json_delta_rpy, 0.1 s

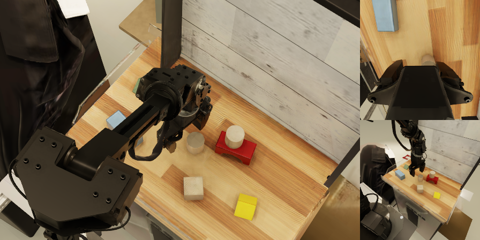R 278 54 60, -3 0 -100, 98 -17 -3, 55. Camera 11 -147 849, 32 25 -91, 62 -79 0

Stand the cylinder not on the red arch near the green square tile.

{"arm": {"position": {"x": 0.0, "y": -1.3, "z": -1.4}, "grip": 1.00}}
